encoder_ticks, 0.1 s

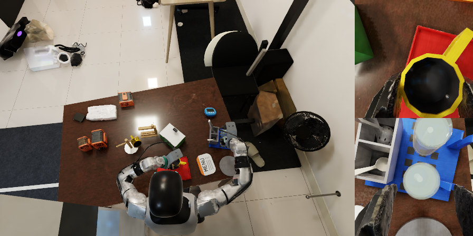R joints -52 -72 25 21 75 66 1, 343 -318 112, 52 -1 -85, -2 -100 0, 57. L joints -55 41 -48 -23 -58 68 -2, 239 -17 53, 20 -58 -79, -95 -31 -1, 53. Camera -32 -31 1135, 46 0 -89, -3 -100 -1
1454,1232,2335,2282,2898,2802,2054,57,1420,2509,1498,1784,1392,2826,2020,53

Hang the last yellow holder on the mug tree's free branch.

1454,1227,2333,2284,2899,2802,2060,58,1405,2508,1527,1775,1356,2855,2028,42
